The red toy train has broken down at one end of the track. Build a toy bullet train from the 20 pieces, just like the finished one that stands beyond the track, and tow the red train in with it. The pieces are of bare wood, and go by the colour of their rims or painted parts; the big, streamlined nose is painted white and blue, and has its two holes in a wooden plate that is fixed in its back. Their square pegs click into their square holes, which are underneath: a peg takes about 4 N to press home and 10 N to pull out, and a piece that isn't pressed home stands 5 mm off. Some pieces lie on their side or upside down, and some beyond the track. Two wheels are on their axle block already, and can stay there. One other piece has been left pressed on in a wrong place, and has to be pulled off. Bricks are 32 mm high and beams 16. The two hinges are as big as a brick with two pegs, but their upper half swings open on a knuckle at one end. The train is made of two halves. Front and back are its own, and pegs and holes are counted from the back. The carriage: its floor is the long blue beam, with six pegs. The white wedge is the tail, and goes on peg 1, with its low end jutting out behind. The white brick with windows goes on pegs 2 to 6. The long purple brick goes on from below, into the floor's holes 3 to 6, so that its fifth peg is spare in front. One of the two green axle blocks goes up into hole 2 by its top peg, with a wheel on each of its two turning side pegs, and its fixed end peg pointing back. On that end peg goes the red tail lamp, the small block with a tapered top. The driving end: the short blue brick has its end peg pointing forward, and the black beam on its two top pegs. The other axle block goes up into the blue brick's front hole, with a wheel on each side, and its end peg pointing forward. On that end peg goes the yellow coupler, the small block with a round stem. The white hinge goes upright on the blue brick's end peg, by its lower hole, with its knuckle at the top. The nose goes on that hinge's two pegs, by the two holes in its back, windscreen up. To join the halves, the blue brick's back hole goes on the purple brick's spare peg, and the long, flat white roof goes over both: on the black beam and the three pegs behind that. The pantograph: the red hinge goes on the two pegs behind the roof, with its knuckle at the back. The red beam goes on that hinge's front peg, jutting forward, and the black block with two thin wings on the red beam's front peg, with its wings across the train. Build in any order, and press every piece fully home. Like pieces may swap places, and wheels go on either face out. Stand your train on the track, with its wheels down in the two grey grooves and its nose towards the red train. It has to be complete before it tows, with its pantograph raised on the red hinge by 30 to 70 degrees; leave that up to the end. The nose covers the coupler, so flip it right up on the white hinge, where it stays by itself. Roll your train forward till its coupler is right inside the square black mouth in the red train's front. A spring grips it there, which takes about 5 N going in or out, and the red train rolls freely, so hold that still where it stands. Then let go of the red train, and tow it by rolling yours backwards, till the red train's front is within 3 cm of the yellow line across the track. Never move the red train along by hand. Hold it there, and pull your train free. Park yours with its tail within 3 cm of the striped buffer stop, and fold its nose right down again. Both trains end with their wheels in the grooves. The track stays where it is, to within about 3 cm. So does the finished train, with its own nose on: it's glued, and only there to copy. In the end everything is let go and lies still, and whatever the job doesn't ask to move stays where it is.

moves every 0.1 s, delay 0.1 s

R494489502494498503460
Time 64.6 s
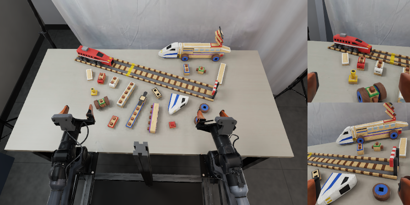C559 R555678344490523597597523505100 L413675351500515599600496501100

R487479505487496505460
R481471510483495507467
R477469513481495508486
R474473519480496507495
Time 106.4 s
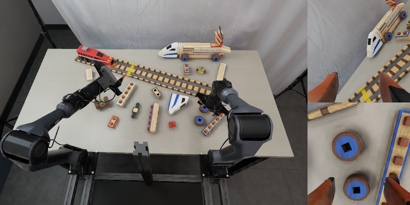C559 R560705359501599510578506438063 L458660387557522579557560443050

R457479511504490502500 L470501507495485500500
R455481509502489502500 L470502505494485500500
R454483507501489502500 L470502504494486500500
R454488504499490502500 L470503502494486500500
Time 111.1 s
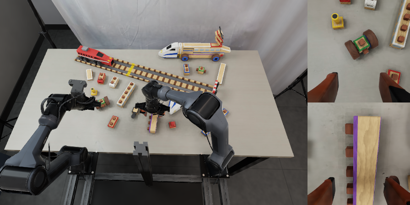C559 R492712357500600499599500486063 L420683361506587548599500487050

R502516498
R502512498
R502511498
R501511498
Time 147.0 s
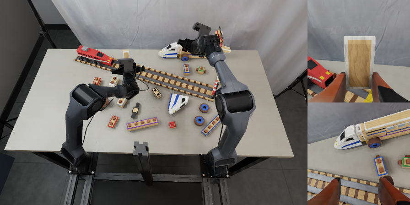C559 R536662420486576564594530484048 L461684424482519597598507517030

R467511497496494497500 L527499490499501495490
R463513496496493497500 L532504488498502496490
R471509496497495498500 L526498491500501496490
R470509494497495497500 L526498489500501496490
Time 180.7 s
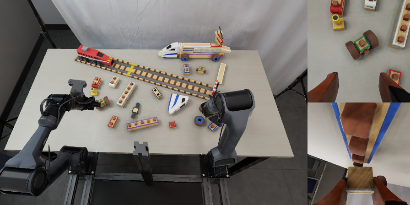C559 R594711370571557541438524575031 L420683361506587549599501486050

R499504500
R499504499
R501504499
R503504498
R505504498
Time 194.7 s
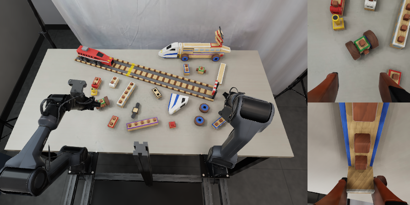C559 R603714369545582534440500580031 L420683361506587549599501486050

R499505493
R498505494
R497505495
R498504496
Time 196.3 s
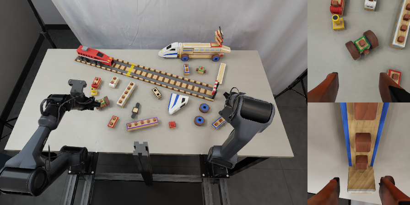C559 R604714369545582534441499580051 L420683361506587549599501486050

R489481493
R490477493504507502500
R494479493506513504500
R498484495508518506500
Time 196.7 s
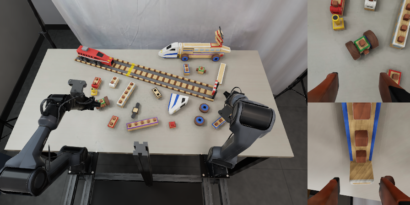C559 R602709367545583534445496583051 L420683361506587549599501486050

R500487497509519506500
R502487500510520506500
R503487503511521506500
R503487503511521507500
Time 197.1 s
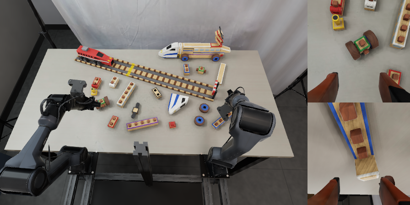C559 R602707365546584530465486592051 L420683361506587549599501486050

R502487503511521507500
R502487502511521507500
R502488502511522507500
R502489501511522507500
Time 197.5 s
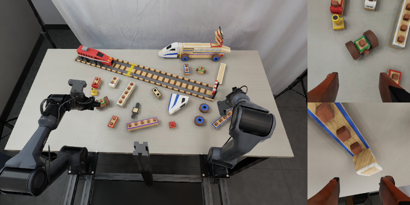C559 R602706364546584528489474596051 L420683361506587549599501486050

R502489501511522507500
R502489501511522507500
R502489501511522507500
R502490500510522507500
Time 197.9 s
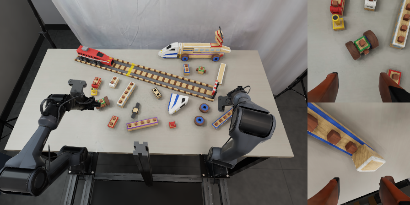C559 R602704364545586525515465593051 L420683361506587549599501486050

R501490500510522507500
R500491499510523507500
R500491500510523507500
R500492500510523507500
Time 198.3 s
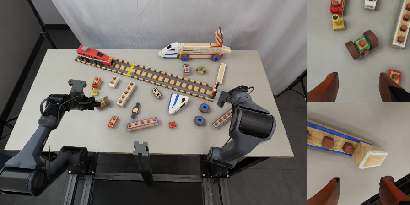C559 R602704362544587522540460582051 L420683361506587549599501486050

R499492500510522507500
R498492499509522508500
R498493499509523508500
R497493499509523508500
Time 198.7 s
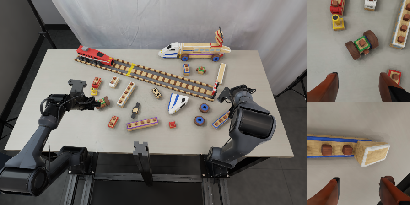C559 R601704361541589518562458566051 L420683361506587549599501486050

R497493499509523507500
R497494499508523507500
R496494500508523508500
R495495499508523508500
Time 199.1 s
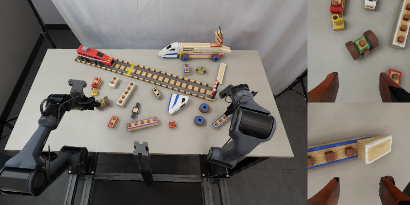C559 R600704359537592515580460545051 L420683361506587549599501486050

R495496499507523508500
R494496499506523508500
R494496499506523507500
R493498498505523508500
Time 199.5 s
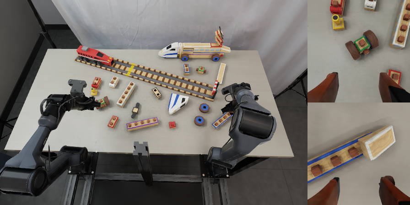C559 R598704358532594512592466520051 L420683361506587549599501486050

R493499498505523508500
R492499498504523508500
R492499499504523508500
R492500498503523508500
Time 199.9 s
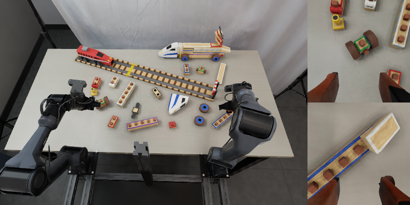C559 R595705357526596508597474494051 L420683361506587549599501486050

R491500498503524508500
R490500498502524508500
R490500498502524508500
R490500499502523507500
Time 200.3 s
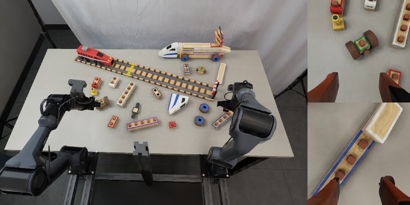C559 R591706355519598505594484468051 L420683361506587549599501486050

R489500499501523507500
R489499499501523508500
R488499499500523508500
R488499499500523508500
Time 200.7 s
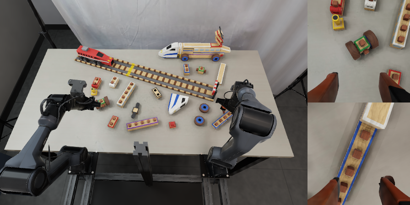C559 R587707354511599502583492445051 L420683361506587549599501486050

R487500499499523507500
R492499500499516505500
R495501500499511503500
R497503501500507502500
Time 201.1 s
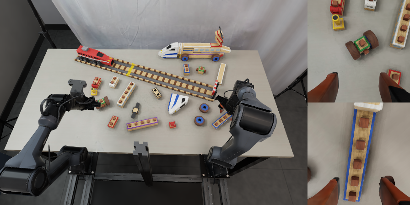C559 R584708353504600500570497428051 L420683361506587549599501486050

R497505501500506501500
R497506501500506501500
R497508500500506502500
R497507501500505501500
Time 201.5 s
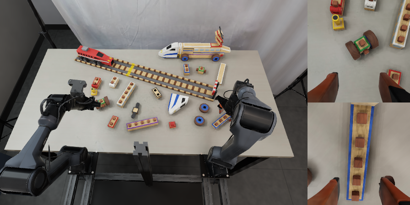C559 R583709352501600498564498423051 L420683361506587549599501486050

R499504501
hold
hold
hold
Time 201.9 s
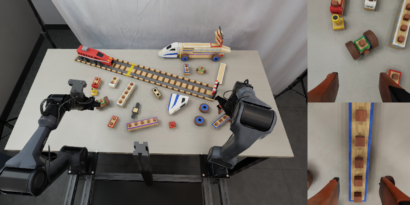C559 R582711352499600498561499421051 L420683361506587549599501486050

R500509502
R500516501
R499519501
R499517501
R499513502
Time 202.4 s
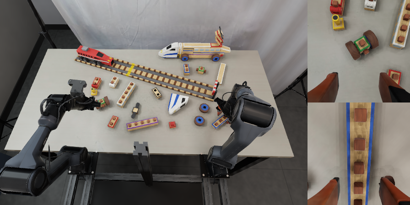C559 R582715352499600498560498420051 L420683361506587549599501486050

R500510502
R500509501
R500508501
R500509501
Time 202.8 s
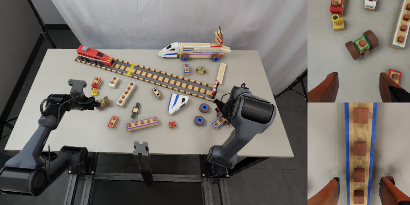C559 R582719352500600498560499420051 L420683361506587549599501486050

R499508501
R499505501
R499503501
R500501501500500499495
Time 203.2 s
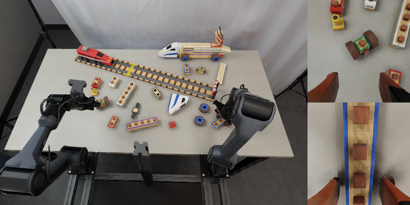C559 R582721353500600498560499420051 L420683361506587549599501486050

R500501501500500499495
R499500500500499500469
R499500500500498500471
R500500500500498500485
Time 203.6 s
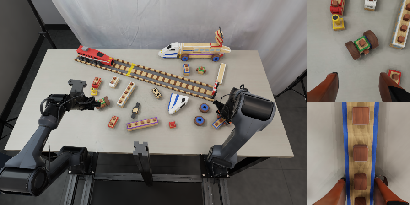C559 R582722353500600498559499419032 L420683361506587549599501486050

R500500500500499500487
R500500500500499500487
R500500500500499500487
R499489501500498499490
R499478501
R494467508505493498490
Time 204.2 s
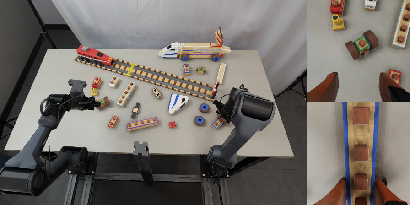C559 R582721353500600498560499420031 L420683361506587549599501486050

R490461515509488497490
R485461521512483496490
R482463523513481495490
R480464523513481495490
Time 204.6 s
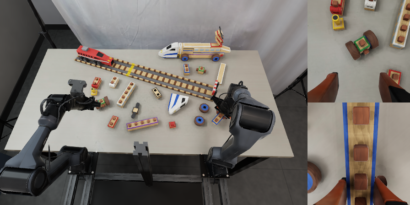C559 R578711357503600507571503430031 L420683361506587549599501486050

R480464523514481496490
R479464522514481496490
R478463522514481496490
R476461521515482496490
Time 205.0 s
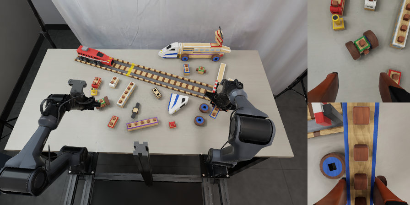C559 R571701363505598521586506449031 L420683361506587549599501486050

R475459521516482496490
R473459520516482496490
R472458520516481496490
R470460518515480496490
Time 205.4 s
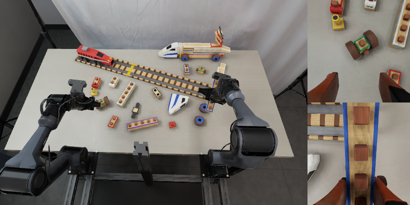C559 R563691368503594534595508470031 L420683361506587549599501486050

R468462517514480496490
R466468514513479496490
R465472512511479496490
R464476510510478496490
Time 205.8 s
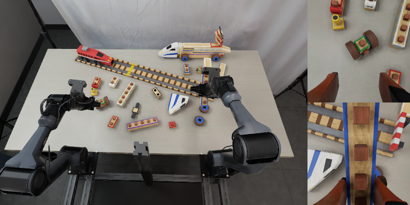C559 R552683372498590544600505495031 L420683361506587549599501486050

R462478508509478496490
R461480506509478496490
R460481505509478497490
R460482503509478497490
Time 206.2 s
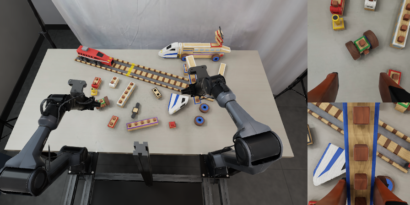C559 R540680373491588547598499522031 L420683361506587549599501486050

R460482502509478497490
R459483500509478497490
R459483498508478497490
R458484496508478498490
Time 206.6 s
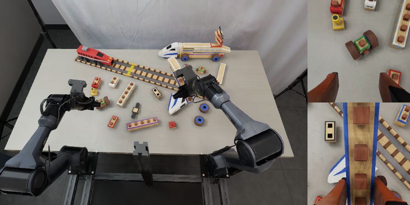C559 R528678372483586549588491547031 L420683361506587549599501486050

R458484495508478498490
R458486492508478498490
R458487491508478498490
R459492488507478498490
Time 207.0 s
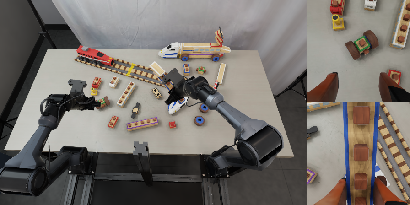C559 R515676368475585547571483568031 L420683361506587549599501486050

R460496487505479497490
R461503485503479496490
R463509484502480495490
R474505490502486498490
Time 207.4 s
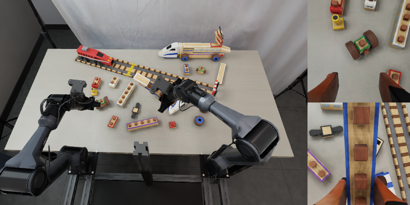C559 R503679363469586541550477584031 L420683361506587549599501486050

R475508489501487498490
R474512487501486497490
R478510489500489497490
R477512487500488496490
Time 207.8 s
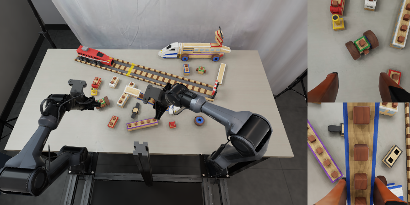C559 R496685357469588535532475591031 L420683361506587549599501486050

R475515485500486496490
R479510488500488497490
R477511486501487497490
R475513484501485497490
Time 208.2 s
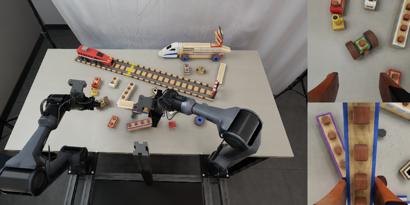C559 R490692352471592528515476596031 L420683361506587549599501486050

R478509488501488498490
R479508487501488498490
R479507488501489499490
R480507488501490499490
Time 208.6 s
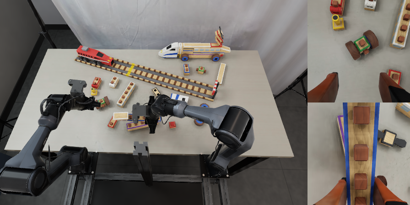C559 R485698346473594522498477597031 L420683361506587549599501486050

R482505491501492500490
R485503494501494501490
R486502497501496502490
R488501499501498503490
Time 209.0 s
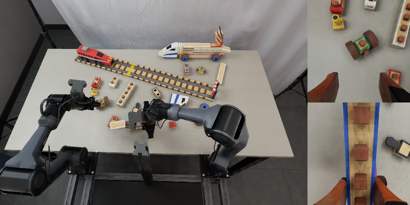C559 R482703341475595519487478597031 L420683361506587549599501486050

R489501499501498503490
R490500499501498503490
R491502499
R492503498500499501490
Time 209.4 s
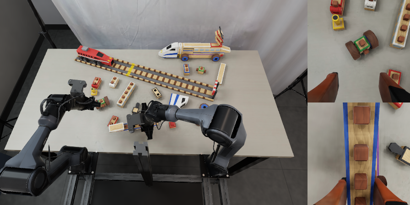C559 R480705341474595519483477596031 L420683361506587549599501486050

R494502499
R495499500
R495496502
R495495502
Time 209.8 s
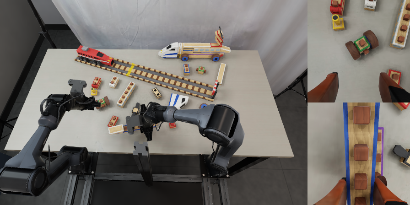C559 R479706340475595518481477596031 L420683361506587549599501486050

R495495502
R495495502
R495495502
R496496502
R497497502
R498498501
R499498501
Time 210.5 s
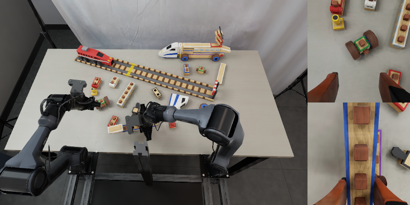C559 R478706340474595518482477595031 L420683361506587549599501486050

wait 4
R499500505
R498500509501500501490
R498500511
R498502510
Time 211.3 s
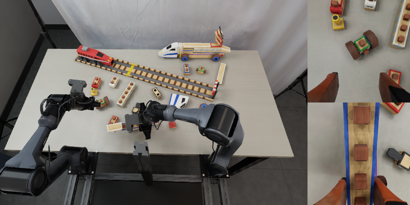C559 R477705342473594519483476596031 L420683361506587549599501486050

R499504509
R499506508
R499508508
R499506505
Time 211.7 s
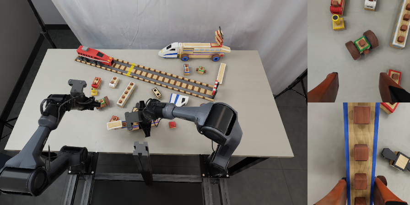C559 R477706345472594519483476595031 L420683361506587549599501486050

R500505503
R500504501
R500504501
R501503501
